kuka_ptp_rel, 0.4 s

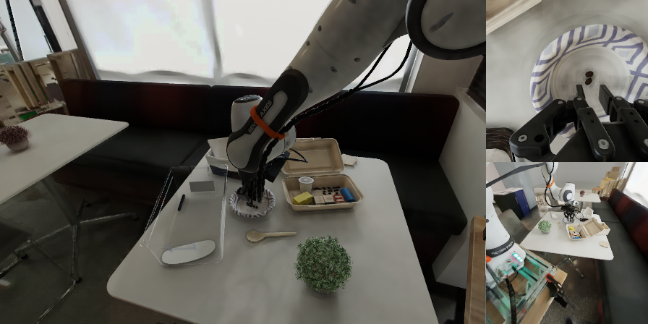R joints 7 49 -8 -98 11 147 -20, 659 -3 30, 1 0 -100, -21 98 0, 26. Camera 281 454 580, 55 -62 -56, -78 -63 -6

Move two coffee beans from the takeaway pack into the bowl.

PTP_REL {A1 0.62, A2 -11.90, A3 -0.76, A4 -6.86, A5 -2.49, A6 -5.12, A7 1.25}
GRIP(66.2)
